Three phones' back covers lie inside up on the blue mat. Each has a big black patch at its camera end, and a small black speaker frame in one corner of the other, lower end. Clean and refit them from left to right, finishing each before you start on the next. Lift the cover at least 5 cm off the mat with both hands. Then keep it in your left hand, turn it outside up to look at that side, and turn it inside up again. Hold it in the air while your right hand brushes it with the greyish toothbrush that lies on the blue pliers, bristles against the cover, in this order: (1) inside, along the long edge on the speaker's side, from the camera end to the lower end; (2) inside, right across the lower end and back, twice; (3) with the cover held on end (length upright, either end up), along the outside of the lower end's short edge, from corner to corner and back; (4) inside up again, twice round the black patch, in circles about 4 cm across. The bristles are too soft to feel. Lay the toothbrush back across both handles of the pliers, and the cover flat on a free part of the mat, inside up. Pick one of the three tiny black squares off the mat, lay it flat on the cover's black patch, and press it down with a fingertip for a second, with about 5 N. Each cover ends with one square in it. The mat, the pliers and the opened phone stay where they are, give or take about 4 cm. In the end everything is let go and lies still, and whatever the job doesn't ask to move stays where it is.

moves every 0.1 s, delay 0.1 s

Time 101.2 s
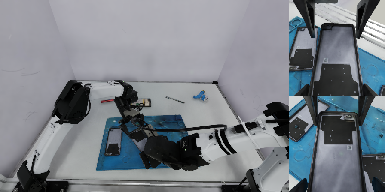C540 R507643332460571557581498559089 L494646349549557434420500441074

R498500497 L500502502
R508493490498500499500 L500502501
R519485481498501497500 L500502501
R521484481498502496500 L500502501
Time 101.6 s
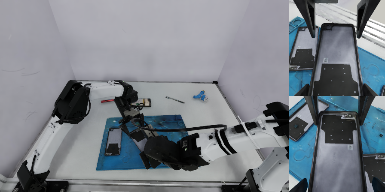C540 R507644331461572557581497559089 L495646349549557434420501441074

R525476479498498497500 L507504514505496497490
R529475482498494498500 L514506528511492493490
R525482488499495498500 L513505527511493493490
R531489493498489497500 L517499535514491490490
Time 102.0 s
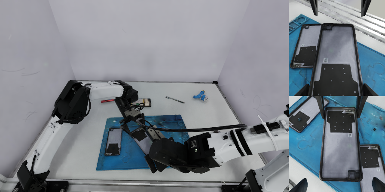C540 R513637326461574555580497560089 L496648352552558438422504438074

R533499497496484494500 L520491541517490487490
R530505498496484493500 L518489535515492488490
R533502501495484493500 L520480538517491486490
R533502500495482494500 L522472543519490483490
